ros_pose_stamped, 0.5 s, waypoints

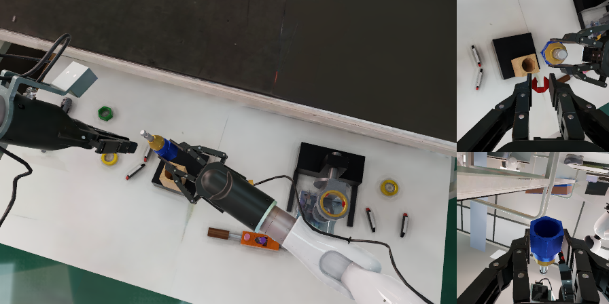R 466 177 229, 40 91 -5, -90 39 -18, 35. L 445 246 284, 25 -47 -85, -36 -86 37, 21. Camera 232 5 931, 34 7 -94, 20 -98 0
right_pose: {position: {x: 0.4660, y: 0.1765, z: 0.2289}, orientation: {x: -0.450, y: 0.568, z: 0.322, w: 0.609}}
right_gripper: {position: 0.0349}
left_pose: {position: {x: 0.4452, y: 0.2457, z: 0.2842}, orientation: {x: 0.949, y: -0.152, z: 0.169, w: 0.221}}
left_gripper: {position: 0.0205}

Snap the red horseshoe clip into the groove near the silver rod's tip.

right_pose: {position: {x: 0.4657, y: 0.1775, z: 0.2284}, orientation: {x: -0.458, y: 0.564, z: 0.320, w: 0.608}}
right_gripper: {position: 0.0000}
left_pose: {position: {x: 0.4454, y: 0.2345, z: 0.2984}, orientation: {x: 0.939, y: -0.174, z: 0.182, w: 0.234}}
left_gripper: {position: 0.0000}
